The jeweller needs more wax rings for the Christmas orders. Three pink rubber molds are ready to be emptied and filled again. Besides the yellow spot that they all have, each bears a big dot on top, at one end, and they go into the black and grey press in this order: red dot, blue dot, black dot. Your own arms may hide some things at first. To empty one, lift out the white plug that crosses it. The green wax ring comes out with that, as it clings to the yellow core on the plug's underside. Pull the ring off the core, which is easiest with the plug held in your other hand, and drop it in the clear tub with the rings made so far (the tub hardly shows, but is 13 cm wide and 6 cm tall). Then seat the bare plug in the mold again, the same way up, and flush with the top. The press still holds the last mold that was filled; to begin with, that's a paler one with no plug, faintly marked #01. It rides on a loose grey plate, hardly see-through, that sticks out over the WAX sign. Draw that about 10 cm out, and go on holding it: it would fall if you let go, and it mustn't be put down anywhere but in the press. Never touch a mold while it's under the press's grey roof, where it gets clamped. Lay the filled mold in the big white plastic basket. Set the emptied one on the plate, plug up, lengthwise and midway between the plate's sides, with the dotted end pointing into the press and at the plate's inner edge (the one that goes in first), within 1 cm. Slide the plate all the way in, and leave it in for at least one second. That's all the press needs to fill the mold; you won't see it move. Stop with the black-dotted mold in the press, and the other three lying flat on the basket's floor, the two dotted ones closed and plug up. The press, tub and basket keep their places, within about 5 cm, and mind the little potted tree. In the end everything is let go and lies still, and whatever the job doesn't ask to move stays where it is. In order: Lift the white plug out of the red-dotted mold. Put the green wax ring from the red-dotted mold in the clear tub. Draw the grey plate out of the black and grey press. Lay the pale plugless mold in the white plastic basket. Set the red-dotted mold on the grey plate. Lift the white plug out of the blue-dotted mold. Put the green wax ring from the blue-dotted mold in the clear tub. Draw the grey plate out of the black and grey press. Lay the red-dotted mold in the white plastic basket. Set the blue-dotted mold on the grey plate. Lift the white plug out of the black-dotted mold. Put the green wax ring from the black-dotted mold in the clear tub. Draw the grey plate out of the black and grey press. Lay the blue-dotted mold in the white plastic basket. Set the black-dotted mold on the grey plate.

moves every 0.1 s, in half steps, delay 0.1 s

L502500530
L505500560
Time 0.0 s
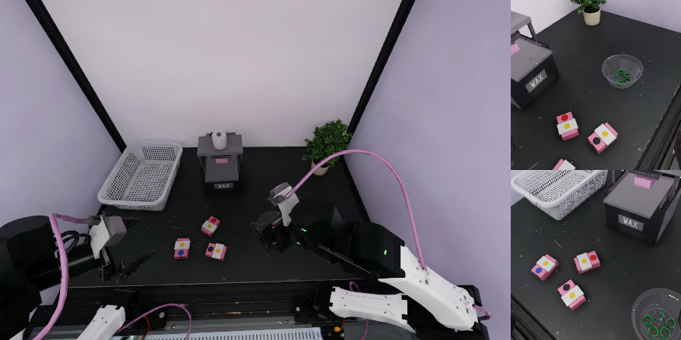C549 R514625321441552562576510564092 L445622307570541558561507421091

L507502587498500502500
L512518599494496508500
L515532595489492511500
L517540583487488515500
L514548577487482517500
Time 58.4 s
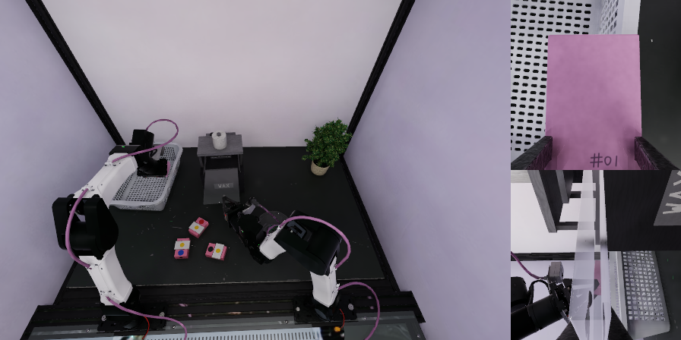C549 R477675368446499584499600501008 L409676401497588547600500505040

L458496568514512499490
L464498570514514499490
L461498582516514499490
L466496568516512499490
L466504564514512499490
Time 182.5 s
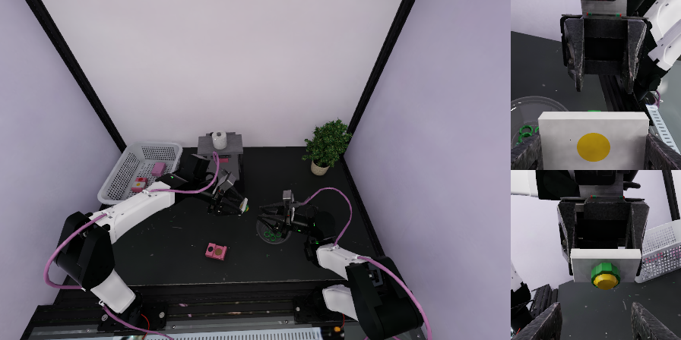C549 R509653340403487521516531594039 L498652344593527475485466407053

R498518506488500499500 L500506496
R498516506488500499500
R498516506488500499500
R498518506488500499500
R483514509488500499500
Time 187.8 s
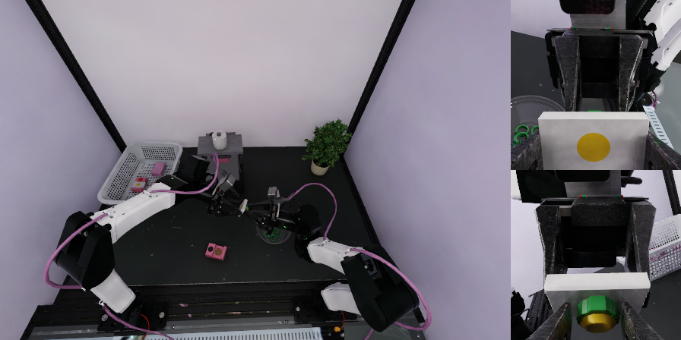C549 R499654343403489522517536592025 L498653344593525474484464408053

R500500500500498500490
R500500500500500500490
R500500498500498500490
R500500498500498500495
R500500500500498500495
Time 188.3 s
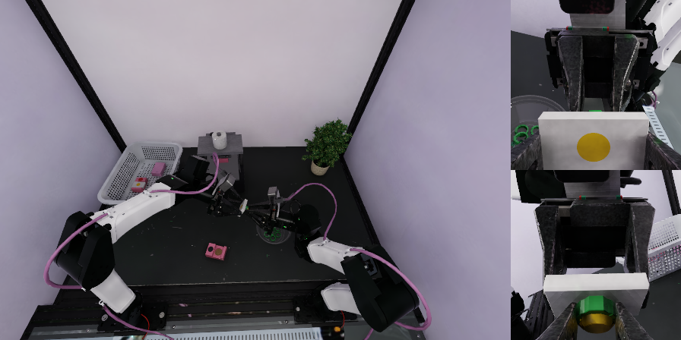C549 R499654343403489523517536592021 L498653344593525474484464408053

R508504494500498500495
R516508493500498500505
R525514489
R531518484
R539528484492506496500 L476504503507502510500
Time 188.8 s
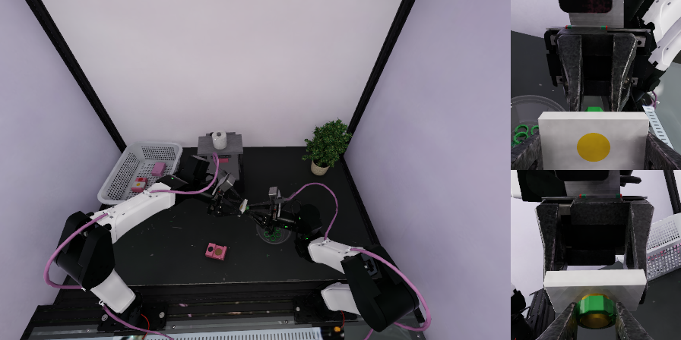C549 R501655342403489522517536592021 L498653344593525474484464408053

R543534484485514489500 L452508503513504521500
R541544490473520480500 L440524495520506533500
R536560498463526474500 L434542490526508542500
R531584512452530467500 L439566475525510549500
R531602522444534465500 L444578467527512552500
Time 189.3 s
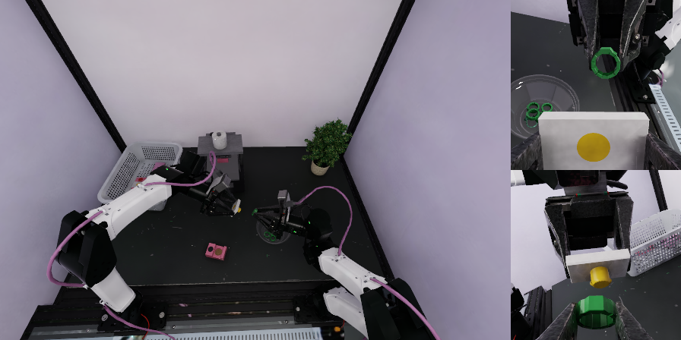C549 R507655340405497532528540587021 L490656343587541474486470405053

R532604528442536463500 L450578471529512552500
R533592526446536463500 L454574471531512552500
R533582524450536463500 L454576469531512552500
R533578520454534463500 L458572464533512552500
R531578516454534463500 L460566466535512550500
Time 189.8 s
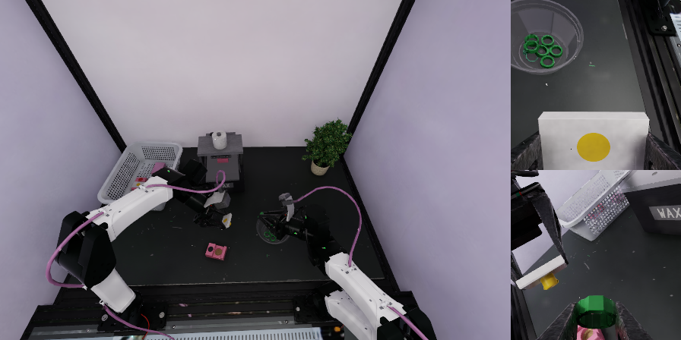C549 R513667344416526548554556563021 L483671338569568477488479403053

R531576514454532463500 L462564470537512550500
R531574514456532463500 L463564478537510550500
R533572514454534465500 L467566486539510548500
R533572512454534465500 L468568492539510548500
R533568512454536467500 L470566496539508548500
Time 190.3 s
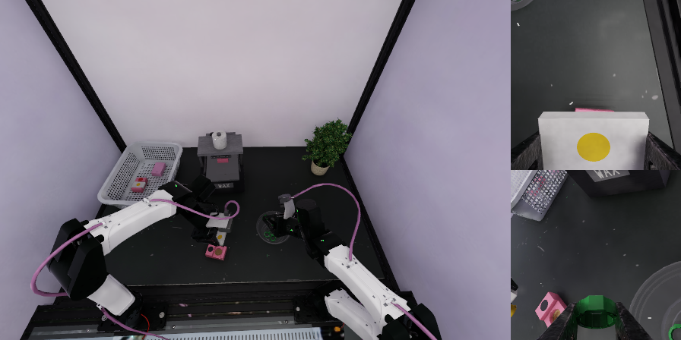C549 R517677347433553552574555538021 L478685330544588483483490402053

R531566512456536467500 L476572505536506542500
R531564512458536468500 L481578511534502536500
R526550505467528476500 L487560517527500524500
R526548505467528476500 L493536522521498515500
R526548505465530476500 L499514522514496507500
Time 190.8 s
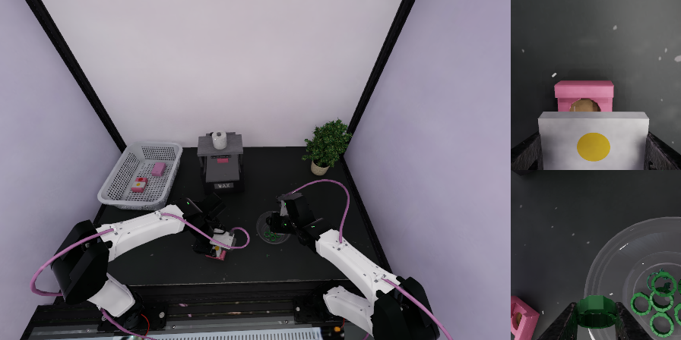C549 R522686349453574548587547513021 L475697328525597494479500402053

R524554509462532472500 L499506518510496505500
R526560507460534470500 L497506512506498504500
R528562504458534470500 L498506508506498504500
R528558500460534470500 L496506506504498506500
R522544495469526476500 L496506506504498506500
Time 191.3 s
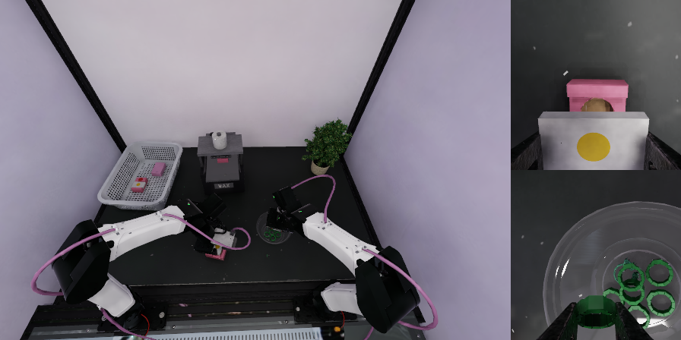C549 R524694352474589536594532488021 L475697330526597497479503402053

R519540491475522481500 L496506506504498506500
R515536487481516485500 L496506504504498504500
R513534491483514487500 L496506504504498504500
R511532491485512489500 L496506504504498504500
R508530492487510489500 L498506504504498504500
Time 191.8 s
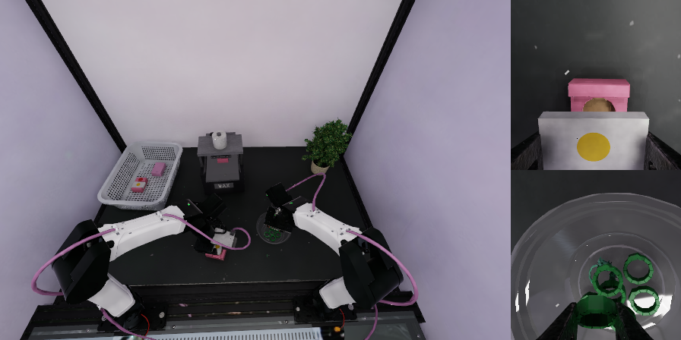C549 R526700352484594529594523476021 L475697330525597498479503402053

R506530492487510489500 L498504504504498504500
R506528492489508489500 L496504504504498504500
R506522492490508491500 L496504504504498506500
R506516492492506494500 L496504504504498506500
R506512492494504494500 L496504504
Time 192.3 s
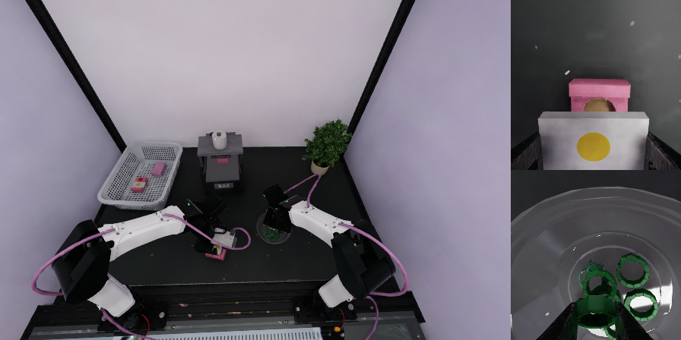C549 R526702352488596526594519472021 L475697330525597498480503402053

R506512492494502494500 L498504502
R506512492492502494500 L498504502
R504512492492502496500 L498504502
R504512492494502496500 L498504502
R505514490494502496500 L498504502
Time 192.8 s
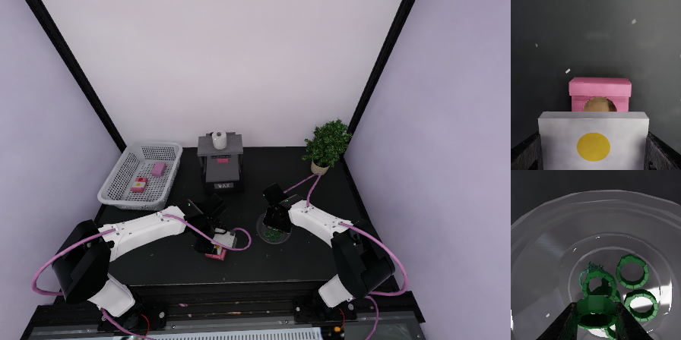C549 R526702352488596526594519472021 L475697330524597499480504402053

R507514490494502496500 L498504502
R507514490494502496500
R507514490494502496500
R507514490494502496500
R507514490494502496500
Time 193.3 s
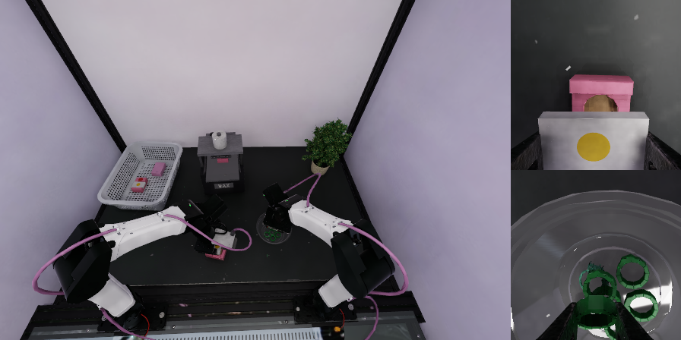C549 R526702352488596526594519472021 L475698330523597500480504402053

R507512490494502496519 L502508500
R505512490494502496519 L502516498500502500500
R504508492496500496515 L502522498
R502506492 L500526498
R502504494 L500524500
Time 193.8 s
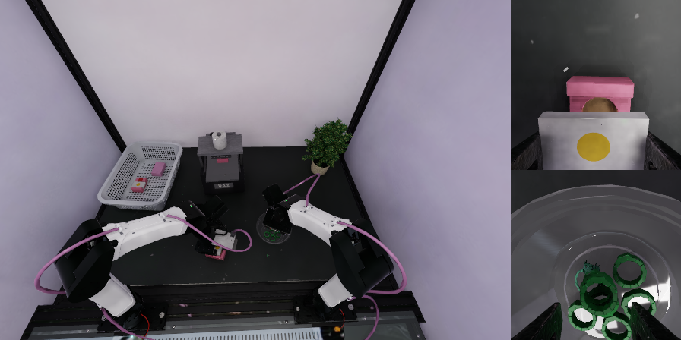C549 R527703352489596525594518471039 L475701330522597499480503402053

R502506494 L502522502
R500476496500502504500 L504514502
R496446496504504508500 L504508502
R494436498505504510500 L502502502
R477424509515508525500
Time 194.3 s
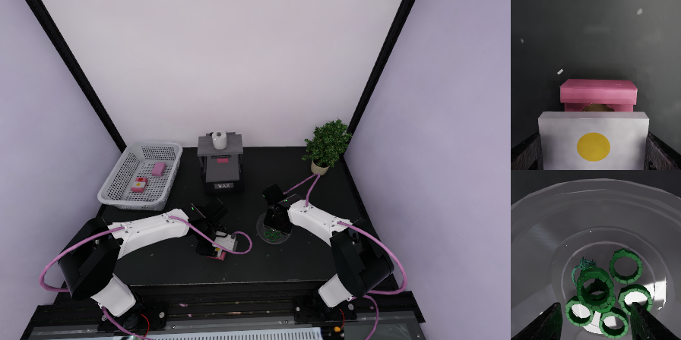C549 R527700352489596525594518470039 L475703330523597499480504402053

R463428516520510535500
R451438521524514543500
R440444531527514550500
R434452536529516554500
R428458536531514554500
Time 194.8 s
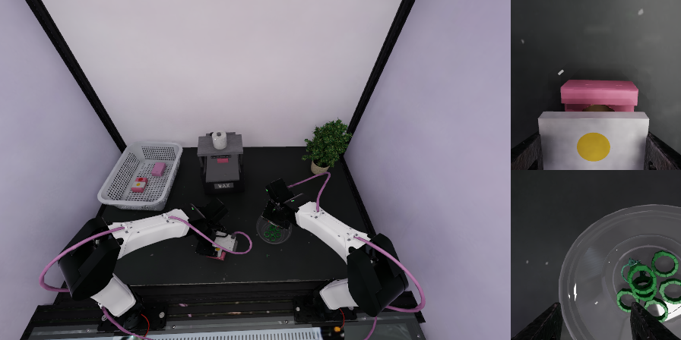C549 R520689356472587540584543465039 L475703330523597499480504402053

R424456542533514556525
R421452548535514558525
R421446554537514560517
R421444556539514560500
R421444556539514560500
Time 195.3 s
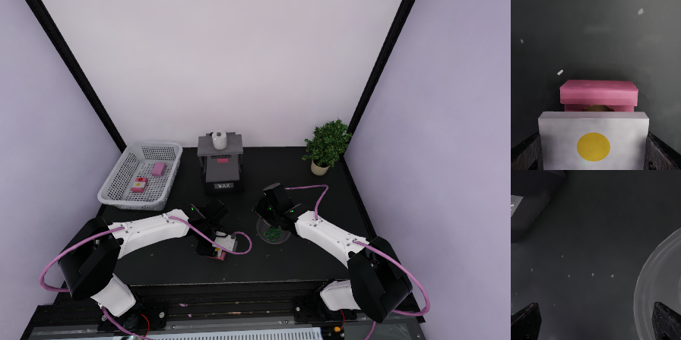C549 R509686362457571555567566467063 L475703330523597499480504402053

R421448558539514560500
R425452560539516558500
R429452560539518558500
R432444560541518558500
R434438560543518560500
